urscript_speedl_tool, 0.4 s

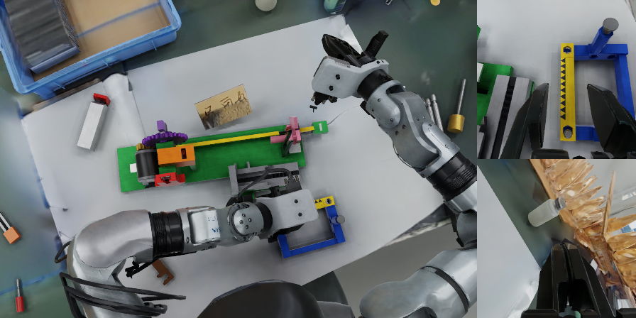R 144 654 308, -49 36 79, 34 -76 55, 0. L 106 770 50, 68 71 18, 24 2 -97, 36. Camera 824, 0 98 18, 100 0 0

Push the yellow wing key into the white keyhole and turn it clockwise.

speedl(in_tool([0.000, 0.000, 0.000, 0.00, 0.00, 0.00]), a=5) # right
rq_move(255) # right
speedl(in_tool([0.080, 0.054, -0.066, -0.37, 0.54, 0.18]), a=5) # left
rq_move(142) # left
